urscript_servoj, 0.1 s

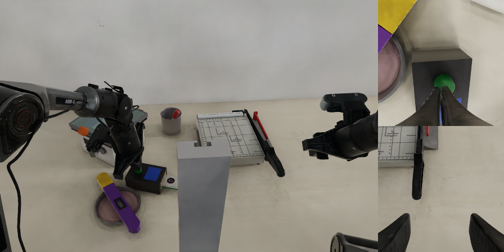R joints -20 47 -34 19 47 -28, 220 -322 163, 59 2 -81, 0 -100 -2, 55. L joints -31 107 -67 -1 44 -99, 333 113 38, 16 -10 -98, 93 -32 18, 0. Camera -227 20 603, 78 -7 -62, -9 -100 0
servoj([-0.3406, 0.8205, -0.5972, 0.3267, 0.8260, -0.4903]) # right
rq_move(113) # right
servoj([-0.5415, 1.8618, -1.1738, -0.0161, 0.7604, -1.7266]) # left
rq_move(255) # left

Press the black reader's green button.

servoj([-0.3349, 0.8126, -0.5843, 0.3019, 0.8308, -0.4875]) # right
rq_move(112) # right
servoj([-0.5392, 1.8388, -1.1982, -0.0089, 0.7811, -1.7285]) # left
